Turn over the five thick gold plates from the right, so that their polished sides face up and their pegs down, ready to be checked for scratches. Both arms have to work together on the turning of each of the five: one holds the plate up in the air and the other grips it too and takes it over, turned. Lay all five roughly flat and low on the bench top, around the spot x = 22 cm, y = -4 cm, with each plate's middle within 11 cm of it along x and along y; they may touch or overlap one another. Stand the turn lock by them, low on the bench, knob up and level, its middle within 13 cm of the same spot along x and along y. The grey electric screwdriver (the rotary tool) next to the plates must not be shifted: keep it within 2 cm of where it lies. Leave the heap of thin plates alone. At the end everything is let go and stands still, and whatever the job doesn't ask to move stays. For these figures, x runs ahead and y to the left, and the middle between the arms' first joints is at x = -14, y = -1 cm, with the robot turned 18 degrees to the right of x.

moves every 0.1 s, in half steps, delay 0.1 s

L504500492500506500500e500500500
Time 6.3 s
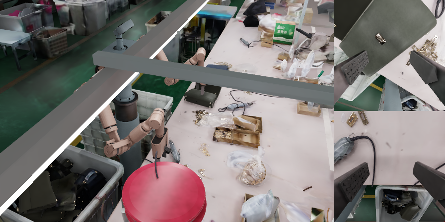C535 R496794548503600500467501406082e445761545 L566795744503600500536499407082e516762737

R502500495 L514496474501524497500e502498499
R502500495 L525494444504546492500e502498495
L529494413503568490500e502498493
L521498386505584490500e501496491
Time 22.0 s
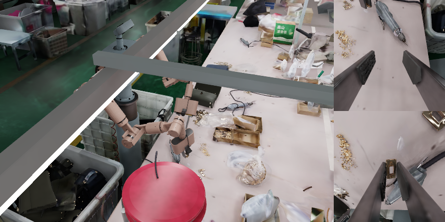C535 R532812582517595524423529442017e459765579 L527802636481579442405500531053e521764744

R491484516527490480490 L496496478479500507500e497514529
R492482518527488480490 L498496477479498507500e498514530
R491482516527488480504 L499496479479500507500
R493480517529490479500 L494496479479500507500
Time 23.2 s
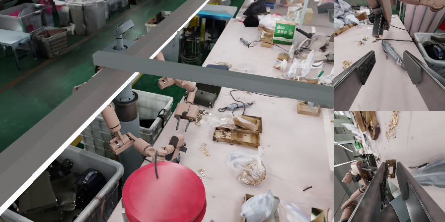C535 R528798593539548579467587464017e447775575 L525795621472538412405501531053e512774753

R493476515529490479490 L498484477476498511500
R492478518527488482490 L496484478476498511500
R493478515527488482504 L496484476476500511500e490502484
R495476515529488479500 L496482476476500511500e493498481
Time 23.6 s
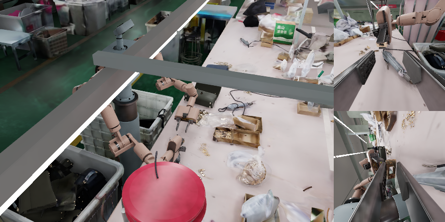C535 R526794597536524590484597480017e447774572 L524792617470519407405501531053e507776750

R493478515525490480490 L496484478479498512500
R493478515524490485490 L496482478478500510500
R493478515517494490504 L496482476486500507500
R495476515509496495500 L498480475492500507500
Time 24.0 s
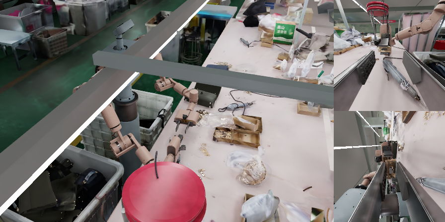C535 R524790600532503595498600497017e450771569 L524790612470503405405501530053e505775745

R493480515503498497490 L498482475e518486491
R493480517 L498482475e523486498
R495488510500500500504 L497490486
R499498504
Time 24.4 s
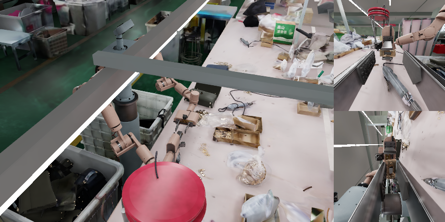C535 R523785603530500595500600500017e450772572 L523785607469499405405499531053e507773741

R500500500500500500490
hold
R501500502500500500504 L499500498
R502500506 L499500496
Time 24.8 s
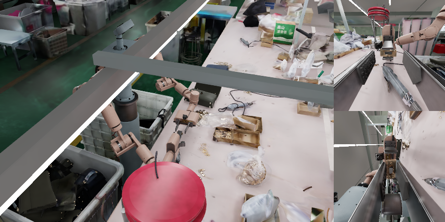C535 R523785603530500595500600500017e450772572 L523785607469499405405499531053e508772741

R502500506500500500490 L498500494
R499500504 L498500494
R499500504500500500504 L499500496e516494509
R502500506 L499500496e519494510
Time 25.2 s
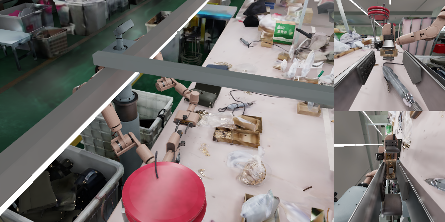C535 R523785604530500595500600500017e450772573 L523785606469499405405499531053e508772741

R502500506500500500490 L499502496
R501500504 L499502496
R501500504500500500504 L499500496
R502500506 L498500494
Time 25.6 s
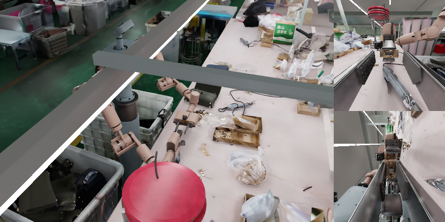C535 R523784605530500595501600500017e450773574 L523785605469499405405499531053e510771741

R502500506500500500490 L498500494e512494504
R499500504 L499500496e515492507
R499500503500500500504 L499502498
hold
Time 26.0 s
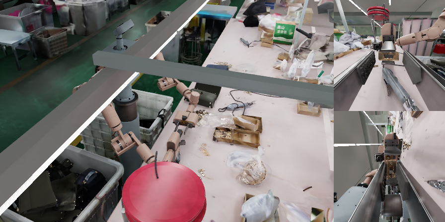C535 R524784606530499595501600500017e450773575 L522785604469499405405499531053e512770741

R500500500500500500490
hold
R501500502500500500504
R500500500 L500498500499500498479
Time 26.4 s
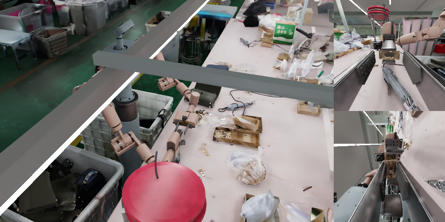C535 R524784606530499595501600500017e450773575 L522786604469499405405499531053e512770741

R500498500500500500490 L500500500500500500479
L500500500500500500492
R500500500500500500504 L500500500500500500494
L500500500500500500494
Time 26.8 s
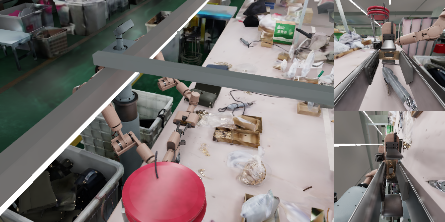C535 R524784606530500595501600500017e450773575 L522785604469499405405499531039e512769741

R500500500500500500490 L500500500500500500494
L500500500500500500504
R500500500500500500504
hold
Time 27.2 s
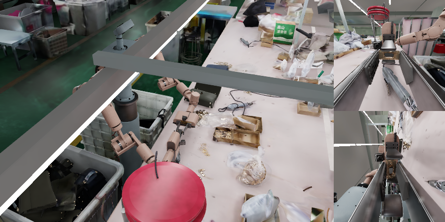C535 R524784606530500595501600500017e450773575 L522785604469499405405499531039e512769741

R500500500500500500490
R500500500500500500514
R500500500500500500512
hold
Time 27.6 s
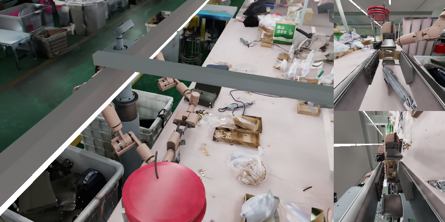C535 R524784606530500595501600500027e450773575 L522785604469499405405500531039e512770741

hold
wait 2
R499502490 L503500509
R495502480 L507502521
R498506477496500501500 L508508527506498498500
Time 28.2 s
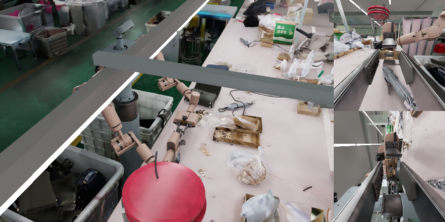C535 R524785606530499595501600500029e450773575 L523786605469499405405500531039e512770741

R502510476492500501500 L507512525509498497500
R503510478488498502500 L505516526513500493500
R503512478484496503500 L506516528515500495500
R505514477482496502500 L508516527519500493500
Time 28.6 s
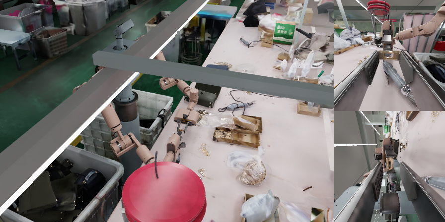C535 R524787601529506595499600494029e450771570 L524788610470507405405498530039e516770750

R505514477480498503500 L507516525520500491500e550468539
R505514479478498504500 L507514525519502489500
R505514479478496504500 L509514526520502491500
R505512479478496504500 L509516526520500491500
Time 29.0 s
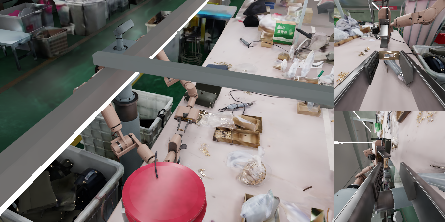C535 R524790597526520594497598480029e451769566 L525791616470522407405498530039e524765758

R505512477478498504500 L509514526520500491500e521480518
R505514477477498502500 L509514526520500491500e511490513
R505514479478496504500 L509514524519500489500
R505514479478496504500 L505514526520502491500
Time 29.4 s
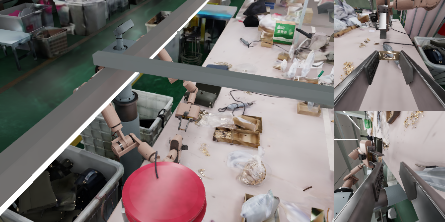C535 R525793592523536590495593464029e453766563 L526794621472538412404498529039e530760761

R505512477478496504500 L509512524520502491500e508490499
R505512477478498504500 L509512524520502491500e496504495
R505512479478498504500 L508512523520500491500
R503514480478496504500 L506514523520500491500
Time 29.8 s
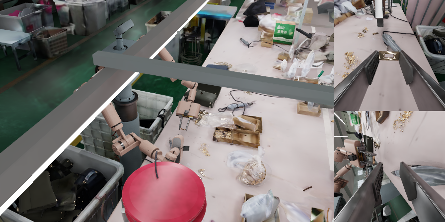C535 R526796588520551584494586449029e454763560 L528798626474553419405499530039e533756762

R505514477478496504500 L506512523520502491500e497500486
R505514477478496504500 L507512525521502493500e489510481
R505512479477496502500 L506510523519500493500
R505512479477498502500 L506512521519500493500
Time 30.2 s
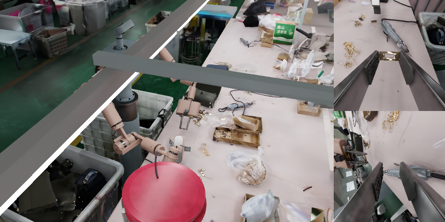C535 R527799584516565575493576436029e456760559 L529801632477566428405499530039e533755759

R505514477478498504500 L506512523521500493500e492502473
R505514477478496504500 L506510523521500493500e485512469
R505512477480496503500 L505510520519500493500
R505512479478496504500 L506512521519500493500
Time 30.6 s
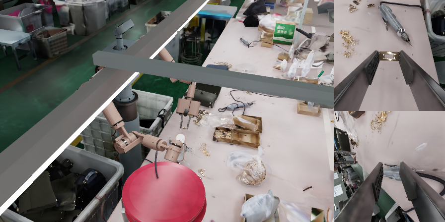C535 R527803579513576563493565424029e457758558 L530804637480577440405499530039e532755754

R505512477478498504500 L506512523521500493500e489502468
R505512479478498504500 L506510523521500493500e480510461
R505512479478496504500 L503510520520500495500
R505512477478496504500 L504512522520502495500
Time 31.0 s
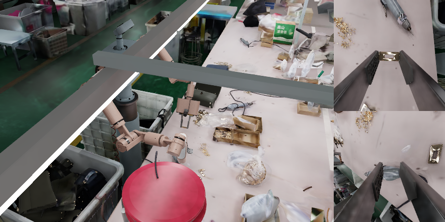C535 R528806574509586550493551414029e459756558 L531806642485586452405500530039e531754748

R505512477478496504500 L506510521521500493500e485500463
R505512479480496503500 L506512523521500493500e478506461
R505512479480496503500 L503510520519500493500
R505512479478498504500 L504510522519500493500
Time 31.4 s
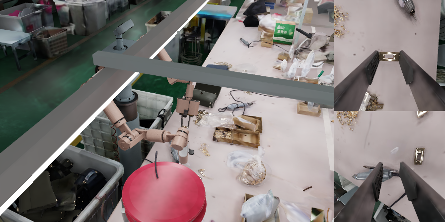C535 R529809569505593536494536407029e461754558 L533809647489593466405500530039e529753741

R505512479478498504500 L506512523521500493500
R505512479478496504500 L506512523521500494500e482498462
R505512479480496503500 L506510521520500495500e478502463
R504506488487498500500 L501504510509500497500
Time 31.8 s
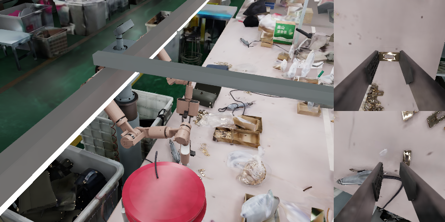C535 R530812564502598521496521402029e462752559 L535812653494598481405500530039e527750735

R503506490488498502500 L501506510509500497500
R504508486486498503500 L505508515515500495500
R504506488488498502500 L505506515513500495500
R502508489490498501500 L502506512509500497500e483506483
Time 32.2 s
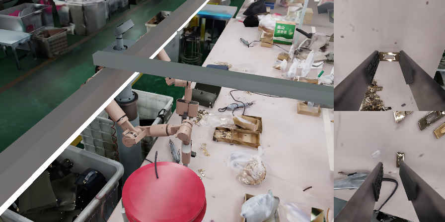C535 R530813562501599511497511401029e463751561 L535814656496599490405499530039e525750731

R502508489490498501500 L503508514509500497500e481510483
R500508489492498501500 L501508510508500497500
R503506490494500500500 L501506508506500498500
R502506493494500502500 L501506510
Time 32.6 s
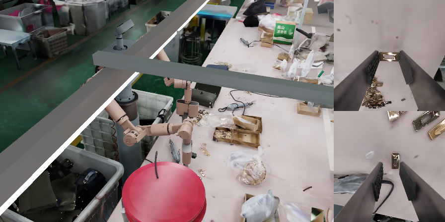C535 R531815559500600505498505400029e464751561 L536815658499600496405500530039e523750728

R501506496 L501506508504500499500
R503506497 L503506508e490508495
R502506495 L503504508e488510496
R501506496497500499500 L500504506
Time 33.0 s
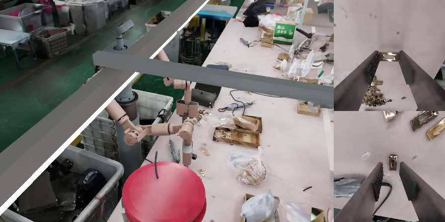C535 R531816558499600503498503400029e464751562 L536816660500600498405501530039e523751728

R501504496 L499504504503500501500
R501504497 L499504504
R499504498 L501504504
R500504500 L501504502
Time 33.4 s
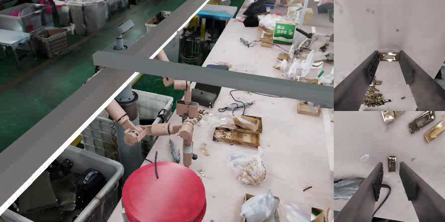C535 R532816558500600502498502400029e464751562 L536817661500600499405500530038e522752728

R500504500 L500504500
R500506500 L500506500
R500506500 L501506502
R500504500 L501504502
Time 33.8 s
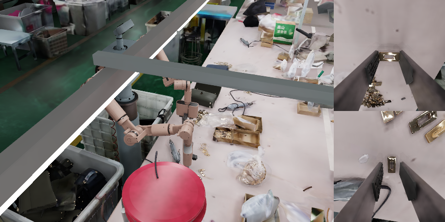C535 R532817558500600501498501400029e464751562 L536817661499600499405500530038e522752728

R500504500 L501504502e490510497
R500506500 L501504502e490510497
R500506500 L500506500
R500504500 L500506500
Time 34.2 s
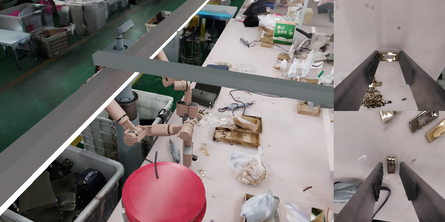C535 R532818557500600501498501400029e464751562 L537819662500600500405500530038e521753728

R499504498 L500504500
hold
hold
hold
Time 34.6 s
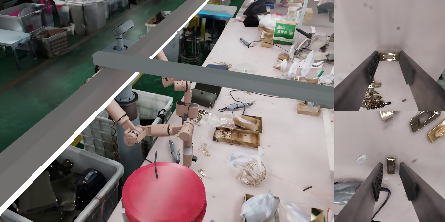C535 R532819557500600501498501400029e464751562 L537819662499600500405500530038e520753728

hold
R500502500 L500504500
R498506501498498501500 L501506502
R498506501 L499506503
R500504500 L498504501
R500504500 L500504500
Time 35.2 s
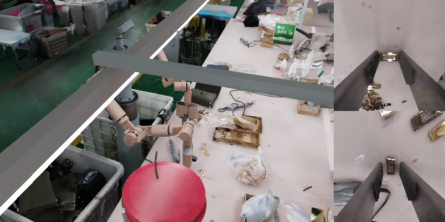C535 R532820557500600501498501400029e464752562 L536820662499600499405499530038e520754728

R500506500 L500506500
R500504500
R498504501 L501504502
R498504501
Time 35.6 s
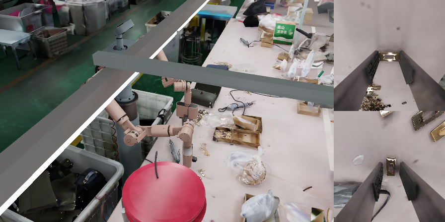C535 R532821557500600501498501400029e464752562 L536821662499600499405500530038e520754728

R500504500 L500504500
R500504500 L500506500
R500504500 L501506502
R498506501 L500504500
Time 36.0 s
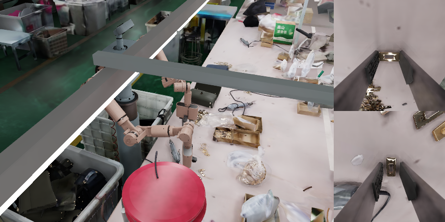C535 R531821557500600501498501400029e463752562 L536822662499600499405500530038e520755728

R500506500 L500504500
R500504500 L501504502
hold
hold
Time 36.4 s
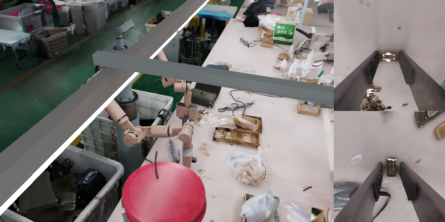C535 R531822557499600501498501400029e463753562 L536822662499600499405500530038e520755728

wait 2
R499500498500498500481 L498502501502500499515
R500500500500498500481 L498502501502500499515
R500502500500500500492 L500500500500500500505
R500500500500500500494
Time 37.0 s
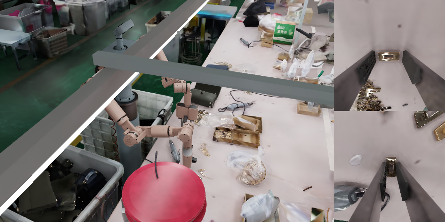C535 R531822557500600500499500400017e463753562 L536823662500600500405500530052e520755728

R500500500500500500494
R500500500500500500494
R500490500500500500504 L500488500
R500480500 L500478500
